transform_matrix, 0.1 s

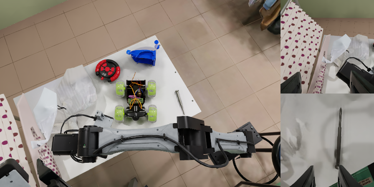R 251 214 63, 13 9 -99, -72 -68 -15, 29. L 206 294 425, 80 22 -55, 18 -97 -13, 60. Camera 135 99 822, 25 -14 -96, -49 -87 0
right matrix: 0.685 -0.717 0.126 0.251 -0.728 -0.679 0.091 0.214 0.020 -0.154 -0.988 0.063; gripper: 0.029
left matrix: 0.567 0.183 0.803 0.206 -0.001 -0.975 0.223 0.294 0.824 -0.128 -0.552 0.425; gripper: 0.060

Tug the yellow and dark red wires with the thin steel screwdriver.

right matrix: 0.680 -0.728 0.085 0.243 -0.732 -0.681 0.020 0.206 0.043 -0.075 -0.996 0.047
left matrix: 0.566 0.183 0.803 0.205 -0.001 -0.975 0.223 0.294 0.824 -0.127 -0.552 0.425; gripper: 0.059
